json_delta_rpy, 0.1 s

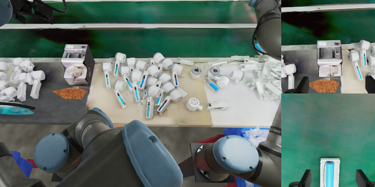R 741 -766 54, 2 -8 -100, 26 -96 8, 71. L 376 350 428, 49 -1 -87, -2 -100 0, 88. Camera -99 7 764, 51 1 -86, 1 -100 0

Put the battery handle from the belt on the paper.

{"right": {"position": {"x": -4.0, "y": 0.4, "z": -7.2}, "rotation": {"roll": 0.1, "pitch": 0.2, "yaw": -0.5}, "grip": 0.66}}
